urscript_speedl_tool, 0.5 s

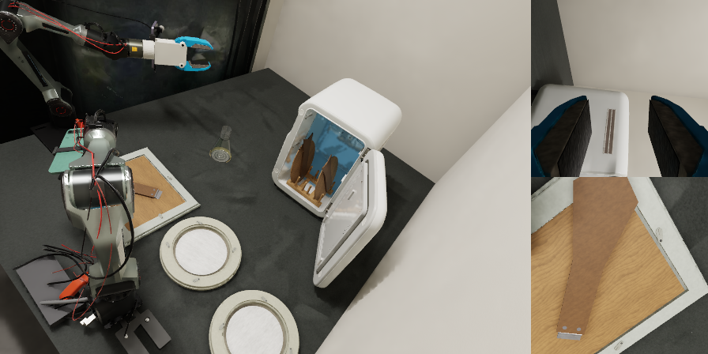R -272 809 588, -8 99 12, -16 -13 98, 23. L -60 541 1083, 95 -2 30, -6 -99 11, 49. Camera 863, 19 69 70, 96 -27 0

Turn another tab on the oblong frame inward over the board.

speedl(in_tool([0.019, 0.001, 0.025, -0.01, 0.03, -0.10]), a=5) # right
rq_move(218) # right
speedl(in_tool([0.000, 0.000, 0.000, 0.00, 0.00, 0.00]), a=5) # left
rq_move(174) # left
